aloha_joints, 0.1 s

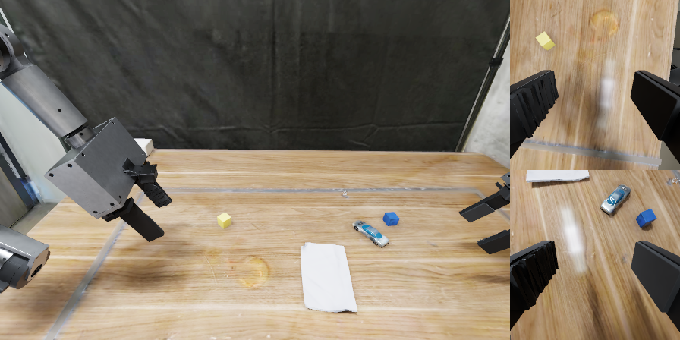R joints 101 7 -49 -77 123 86 -53, 661 -431 124, 15 53 -83, 96 -28 0, 72. L joints -30 68 -64 -89 -77 123 1, 648 169 158, 6 -42 -91, -99 -14 0, 72. Base. Head 0 33. Camera 331 -3 459, 84 0 -54, 1 -100 1
[-0.525, 1.185, -1.109, -1.550, -1.341, 2.145, 0.011, 1.00, 1.767, 0.124, -0.851, -1.345, 2.140, 1.504, -0.923, 1.00, 0.000, 0.000, 0.000, 0.000, 0.577]

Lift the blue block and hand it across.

[-0.524, 1.185, -1.109, -1.550, -1.341, 2.144, 0.011, 1.00, 1.767, 0.124, -0.851, -1.345, 2.140, 1.504, -0.923, 1.00, 0.010, 0.001, 0.000, 0.000, 0.576]
